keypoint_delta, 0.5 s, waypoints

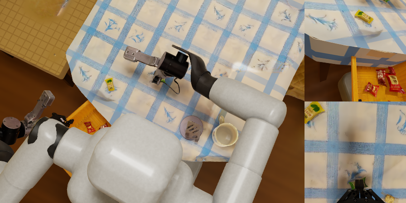R 16 1352 342, -19 97 15, 40 -6 92, 1. L -317 1455 181, 65 72 23, 62 -33 -71, 4. Camera 1400, 0 98 17, 100 0 0

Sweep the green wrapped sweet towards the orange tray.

R517499522504502496503500505 L500500500497501503503498497
